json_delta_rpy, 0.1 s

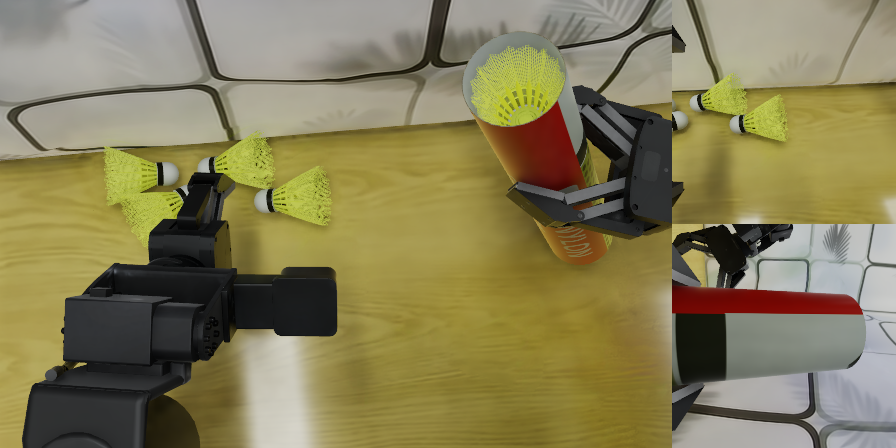R 383 -151 266, 34 94 8, 93 -35 12, 66. L 382 105 137, 56 -20 -80, -81 8 -59, 89. Camera 152 27 844, 31 -4 -95, -11 -99 0

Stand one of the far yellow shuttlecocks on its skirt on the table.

{"right": {"position": {"x": 0.0, "y": -1.8, "z": 2.2}, "rotation": {"roll": 1.8, "pitch": -0.5, "yaw": -0.6}, "grip": 0.23}, "left": {"position": {"x": 3.5, "y": 3.6, "z": -3.7}, "rotation": {"roll": 1.0, "pitch": 0.8, "yaw": 2.2}, "grip": 0.82}}
